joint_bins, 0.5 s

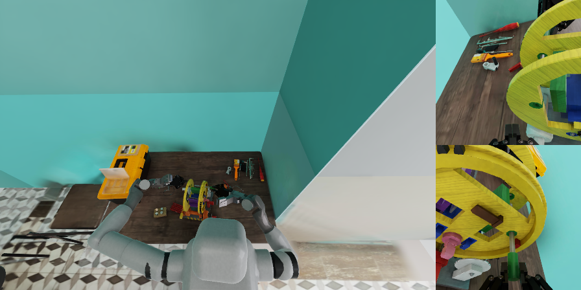R joints 10 26 -27 -117 -25 6 46, 418 37 187, 48 81 -35, 69 -10 72, 14. L joints -73 70 94 -81 -53 -25 -53, 475 228 179, 27 -87 -40, -94 -15 -31, 0. Camera -48 -1 1192, 64 1 -77, 0 -100 -1

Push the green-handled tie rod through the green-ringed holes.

132 122 122 131 123 132 127 0 128 128 128 128 128 128 128 0
